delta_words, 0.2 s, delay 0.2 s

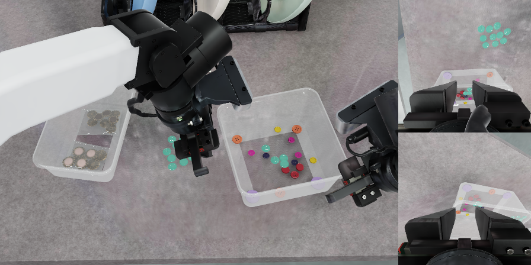R 197 605 314, -19 90 38, -90 -1 -44, 29. L -12 604 367, 26 96 5, -16 -1 99, 22. Camera 717, -3 84 54, 100 3 0

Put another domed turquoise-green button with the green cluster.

R right 20 near 6 tipaway 2 ccw 2 tipleft 1 open 1 L right 60 down 8 away 18 tipnear 2 cw 10 tipleft 7 close 1
